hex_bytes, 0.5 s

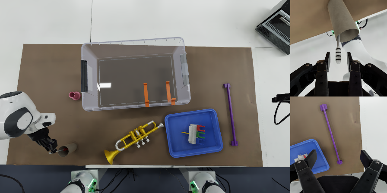R 609 588 52, 0 100 0, 98 0 -20, 89. L -476 734 -181, 6 66 -75, 94 -29 -18, 36. Camera 891, 1 99 13, 100 -1 0

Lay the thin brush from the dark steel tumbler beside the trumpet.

80080080080080080000080080080D800800800988
